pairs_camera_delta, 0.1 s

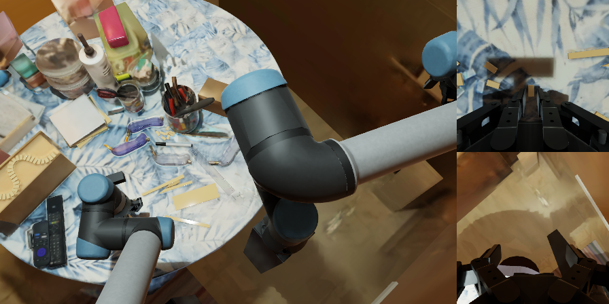R 521 -128 879, 0 37 93, 4 93 -37, 85. L -314 193 1075, 0 37 93, 94 -32 13, 17. Camera 1106, 0 -37 -93

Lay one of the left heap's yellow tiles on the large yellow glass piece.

L: position x=+0 y=+2 z=+5 grip=-1
